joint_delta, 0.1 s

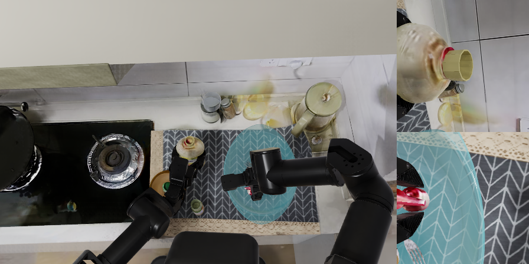R joints -82 -33 125 -101 -39 49 22, 359 -175 52, 0 0 -100, 99 14 0, 37. L joints -8 24 -44 -95 29 11 26, 503 47 139, 88 -26 -39, -29 -96 0, 62. Camera 52 13 1381, 38 1 -92, -3 -100 -2

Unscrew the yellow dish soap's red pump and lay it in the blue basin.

R515507504523509487495463 L500498498509497493496460
